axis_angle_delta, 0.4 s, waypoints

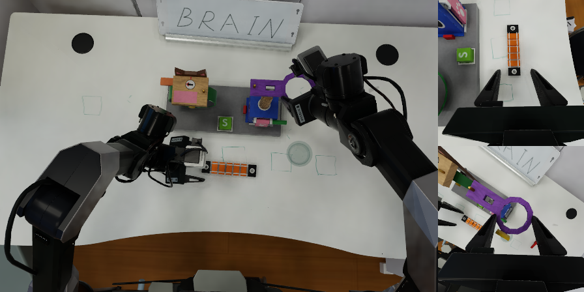R 439 -145 207, 51 27 -81, 48 -88 1, 74. L 303 61 41, -5 -70 -71, -100 6 1, 65. Camera 195 14 951, 17 1 -99, 3 -100 0

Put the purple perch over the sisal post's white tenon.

right position: 0.0 0.2 -0.2; rotation: -0.31 0.72 0.62 0.5; gripper: 3.3
left position: 0.0 0.0 0.0; rotation: -0.39 -0.14 0.91 0.5; gripper: 6.5
